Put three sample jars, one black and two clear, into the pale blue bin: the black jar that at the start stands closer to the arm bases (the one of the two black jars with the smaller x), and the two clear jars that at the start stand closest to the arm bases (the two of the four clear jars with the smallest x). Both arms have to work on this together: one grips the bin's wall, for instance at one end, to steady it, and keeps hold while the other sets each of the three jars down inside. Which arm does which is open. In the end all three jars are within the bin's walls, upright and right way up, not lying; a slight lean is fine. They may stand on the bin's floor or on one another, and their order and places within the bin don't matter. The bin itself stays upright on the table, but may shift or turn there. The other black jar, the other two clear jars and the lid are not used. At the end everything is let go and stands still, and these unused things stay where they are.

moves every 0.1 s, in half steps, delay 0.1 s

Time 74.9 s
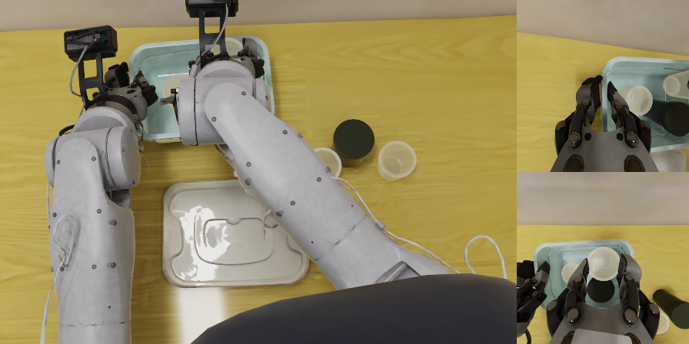C576 R490724353497577564600501505051e544677255 L454734348504569572598485510008e456688223

R503508506
R502502504
R500498504
R500494504
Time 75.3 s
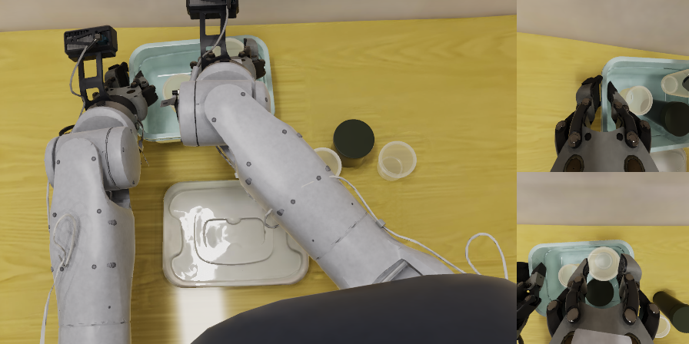C576 R490726354497577564600500505051e545677255 L454734348504569572598485510008e456688223

R500494504
R500494504
R500494504
R500494504
R500496504
R500496502
hold
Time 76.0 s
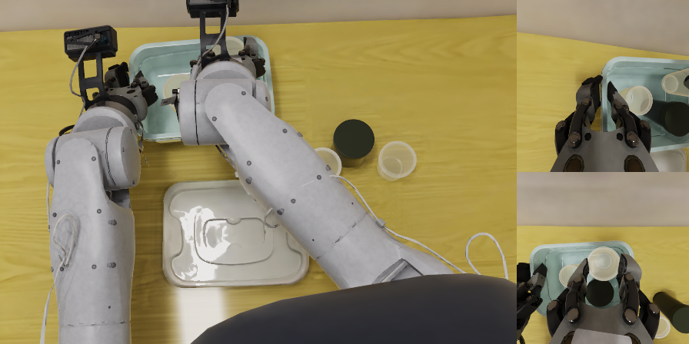C576 R490725354497576565600500505051e545676255 L454734348504569572598485510008e456688223

hold
hold
hold
R500522498500502500490
R500538498
